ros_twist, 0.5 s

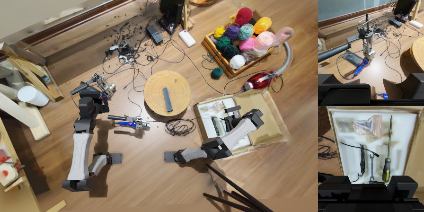R 168 -580 177, 6 -2 -100, 24 -97 4, 40. L 334 250 230, 74 0 -67, 1 -100 1, 73. Camera 107 -33 1079, 25 -8 -97, -2 -100 8

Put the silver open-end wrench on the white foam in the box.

right_twist: {linear: {x: -0.002, y: 0.000, z: -0.001}, angular: {x: 0.00, y: 0.00, z: 0.00}}
right_gripper: {position: 0.040}
left_twist: {linear: {x: 0.000, y: 0.000, z: 0.000}, angular: {x: 0.00, y: 0.00, z: 0.00}}
left_gripper: {position: 0.073}
